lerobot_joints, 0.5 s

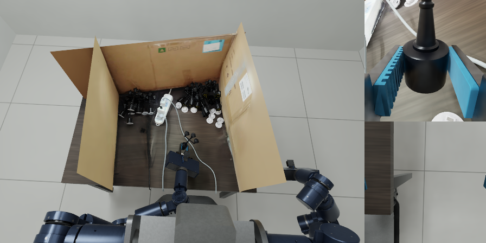R joints 121 -67 60 134 34 -127 -131, 311 -421 164, 32 2 -95, 4 -100 -1, 92. L joints -76 -114 159 -75 80 71 -52, 427 39 75, 88 -3 -48, -22 -91 -35, 31. Camera 76 50 1221, 40 0 -92, 5 -100 2
{"right_j1.pos": 120.6, "right_j2.pos": -67.1, "right_j3.pos": 59.5, "right_j4.pos": 133.9, "right_j5.pos": 34.5, "right_j6.pos": -127.1, "right_j7.pos": -131.0, "right_grip.pos": 99, "left_j1.pos": -76.5, "left_j2.pos": -114.1, "left_j3.pos": 158.7, "left_j4.pos": -75.2, "left_j5.pos": 79.5, "left_j6.pos": 70.7, "left_j7.pos": -52.0, "left_grip.pos": 34}

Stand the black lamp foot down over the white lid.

{"right_j1.pos": 120.7, "right_j2.pos": -66.9, "right_j3.pos": 60.0, "right_j4.pos": 133.8, "right_j5.pos": 34.8, "right_j6.pos": -127.1, "right_j7.pos": -131.3, "right_grip.pos": 99, "left_j1.pos": -71.4, "left_j2.pos": -105.6, "left_j3.pos": 156.7, "left_j4.pos": -64.0, "left_j5.pos": 109.8, "left_j6.pos": 66.1, "left_j7.pos": -105.9, "left_grip.pos": 22}
